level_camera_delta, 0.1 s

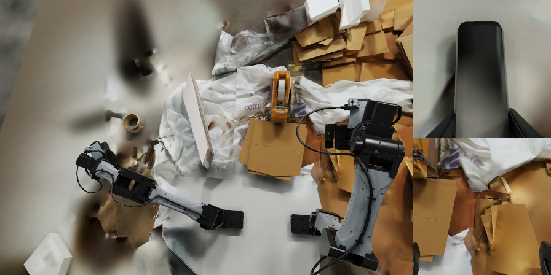R 238 790 244, 3 88 46, 100 0 -7, 98. L -756 1110 304, -35 78 52, 82 -1 57, 40. Camera 1122, -22 93 30, 97 23 0

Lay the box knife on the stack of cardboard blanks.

R500500500500500500500 L500502500500499500460
